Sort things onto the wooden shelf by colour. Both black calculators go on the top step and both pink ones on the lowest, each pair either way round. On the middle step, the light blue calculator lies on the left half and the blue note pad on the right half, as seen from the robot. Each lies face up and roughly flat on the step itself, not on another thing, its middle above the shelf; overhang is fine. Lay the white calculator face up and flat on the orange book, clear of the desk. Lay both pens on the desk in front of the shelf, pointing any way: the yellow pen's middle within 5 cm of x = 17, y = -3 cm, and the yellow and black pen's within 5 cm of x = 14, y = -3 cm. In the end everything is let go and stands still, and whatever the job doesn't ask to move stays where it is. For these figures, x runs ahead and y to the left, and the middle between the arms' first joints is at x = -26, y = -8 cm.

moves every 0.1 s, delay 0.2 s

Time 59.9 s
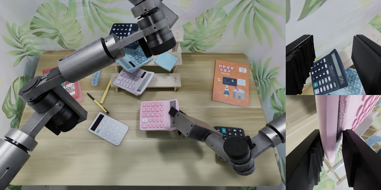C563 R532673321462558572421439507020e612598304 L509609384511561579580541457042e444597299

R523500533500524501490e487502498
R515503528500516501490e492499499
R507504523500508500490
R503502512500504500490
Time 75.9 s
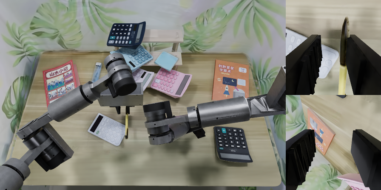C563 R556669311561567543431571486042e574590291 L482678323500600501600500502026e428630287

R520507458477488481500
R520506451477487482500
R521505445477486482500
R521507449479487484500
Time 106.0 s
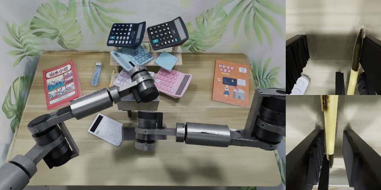C563 R502694315499588547400500499015e572615281 L495694326498600500600502499056e437625289

R500500500500499499492
R500500500500500499492
hold
hold
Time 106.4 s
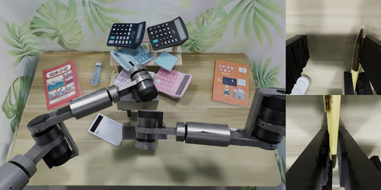C563 R502694316500588547400500499009e572615281 L495694326498600500600502500056e436625289

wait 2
L500498500
L500495500
L501493500
L501493500
L500493500
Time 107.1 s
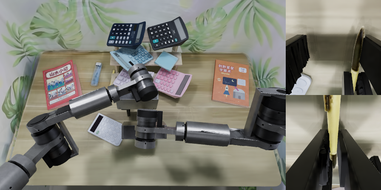C563 R501693316500588548400500499009e571614281 L494693327497600501600503500056e436625289

L501492500
L502492500
L500500500
L500500500
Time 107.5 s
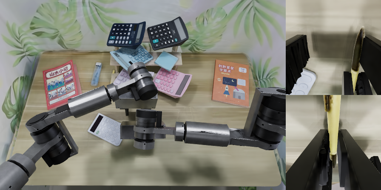C563 R500692316498587548400499499009e571614281 L493692327496600501600504501056e436624289

R501502499 L502497500
L502498500
L501498500
L501498500
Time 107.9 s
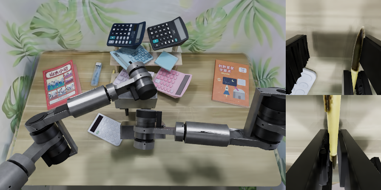C563 R500692316499588548400499499009e571614281 L493691326497600500600503501055e435624290

L502499500
L502499500
L501498500
L501498500
L502499500
L502499500
L502498500
L501498500
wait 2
L502501500
L502502500
L501502500
L500502500
L500502501
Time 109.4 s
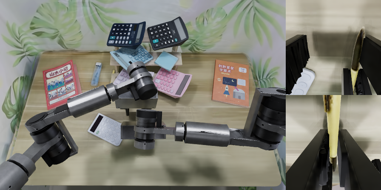C563 R501693316499588548400499499009e571614281 L493691326497600500600503501055e436624290

L501502500
L501502500
L500502500
L500503500
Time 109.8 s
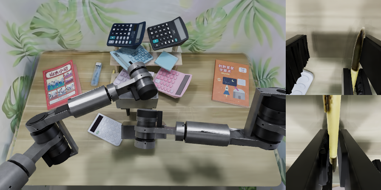C563 R501693316500588548400500499009e571614281 L494692327498600501600502500055e436624289

L500503500
L500503499
L500503499
L500503500e500496503
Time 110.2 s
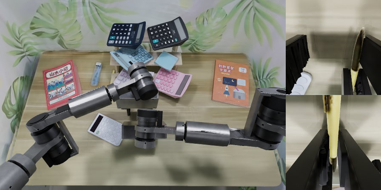C563 R502694316500588548400500500009e571614281 L495692327498600501600502500055e436624289

L500502500e500495503
hold
hold
hold
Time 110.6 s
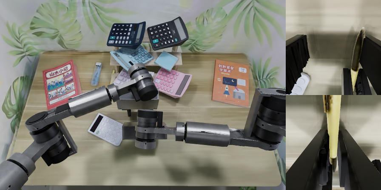C563 R502695315500588547400501500009e572615281 L495693326498600500600502500055e436624290

hold
R500500498
R500500495
R500500494
R499500494
R499500494
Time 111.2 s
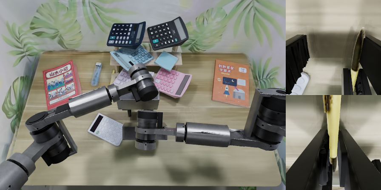C563 R503694315501588548400501500009e572615281 L496693326498600500600502499055e436624290

R500500493
R499500493
R499500493
R499500492
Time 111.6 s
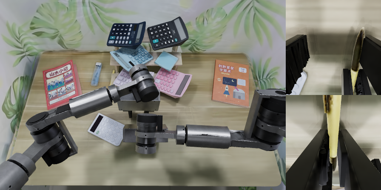C563 R503694314501587549400501501009e572615281 L496693325499600499600501499055e436624290

R498500492 L499500502
R498500492 L499500503
R498500491 L498500503
R498500491 L498500503
